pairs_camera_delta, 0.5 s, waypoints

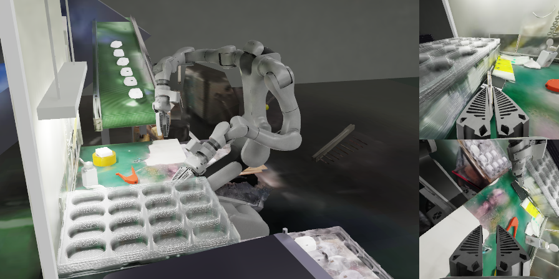R -233 -31 1939, 2 99 -14, -46 -11 -88, 41. L -153 199 1601, -66 69 -31, -62 -27 73, 13. Camera 1064, 0 -94 -34

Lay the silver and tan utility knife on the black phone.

R: grip=+2 | L: position x=-7 y=+24 z=+3 rotation rx=-0.2 ry=+0.1 rz=+0.0 grip=-5
